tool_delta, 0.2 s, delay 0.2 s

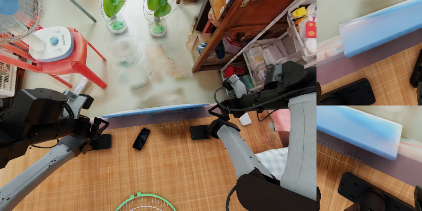R 270 423 87, -37 93 6, 84 31 44, 98. L -227 424 25, 26 95 19, 95 -22 -22, 98. Camera 920, 4 98 21, 100 -4 0

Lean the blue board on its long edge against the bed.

done
